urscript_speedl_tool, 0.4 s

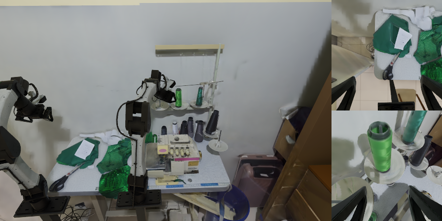R 29 496 973, 56 62 55, 73 -4 -69, 61. L -634 490 736, -2 90 44, 100 -1 7, 98. Camera 886, 0 51 86, 100 1 0

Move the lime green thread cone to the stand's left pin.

speedl(in_tool([0.078, 0.018, 0.027, 0.05, 0.06, 0.01]), a=5) # right
rq_move(92) # right
speedl(in_tool([0.000, 0.000, 0.000, 0.00, 0.00, 0.00]), a=5) # left
rq_move(0) # left
